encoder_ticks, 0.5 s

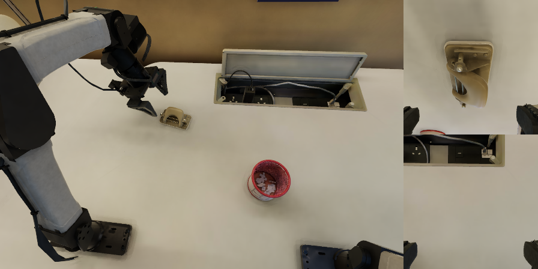R joints -13 78 97 -83 -5 -12, 281 -357 305, 45 -1 -89, 0 -100 1, 80. L joints -9 121 98 -71 22 -86, 375 191 86, -11 -35 -93, 97 -22 -3, 74. Camera 50 2 566, 42 9 -90, 10 -99 -5
1904,2935,3154,1106,1991,1916,80,1950,3419,3167,1238,2295,1071,74

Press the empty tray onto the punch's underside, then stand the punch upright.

1904,2935,3154,1106,1991,1916,81,1950,3415,3173,1233,2290,1076,74
